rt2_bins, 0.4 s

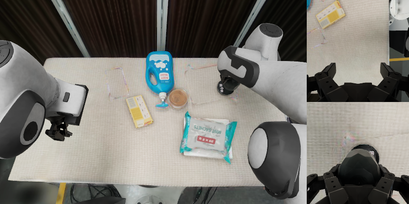R 663 -308 78, 0 0 -100, -20 98 0, 68. L 334 250 326, 3 1 -100, -100 1 -3, 85. Camera 184 -12 897, 37 5 -93, 13 -99 0

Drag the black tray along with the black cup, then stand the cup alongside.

0 131 97 129 128 128 128 173 128 128 128 128 128 128 0
